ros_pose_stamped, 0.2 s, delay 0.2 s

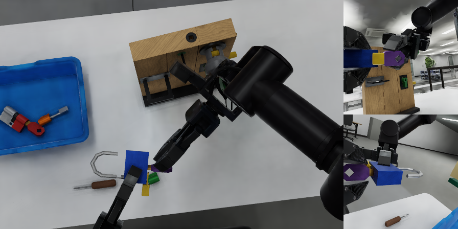R 338 50 227, -59 73 -34, 48 -2 -88, 29. L 323 110 222, 83 -54 12, 16 4 -99, 28. Camera 233 38 1178, 22 -2 -98, -11 -99 0
right_pose: {position: {x: 0.3382, y: 0.0498, z: 0.2275}, orientation: {x: -0.710, y: -0.410, z: 0.089, w: 0.566}}
right_gripper: {position: 0.0294}
left_pose: {position: {x: 0.3230, y: 0.1098, z: 0.2224}, orientation: {x: -0.283, y: 0.602, z: -0.634, w: 0.395}}
left_gripper: {position: 0.0279}

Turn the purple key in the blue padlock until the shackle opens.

right_pose: {position: {x: 0.3544, y: 0.0281, z: 0.2361}, orientation: {x: -0.713, y: -0.409, z: 0.085, w: 0.563}}
right_gripper: {position: 0.0403}
left_pose: {position: {x: 0.3265, y: 0.1126, z: 0.2242}, orientation: {x: -0.330, y: 0.575, z: -0.628, w: 0.407}}
left_gripper: {position: 0.0000}
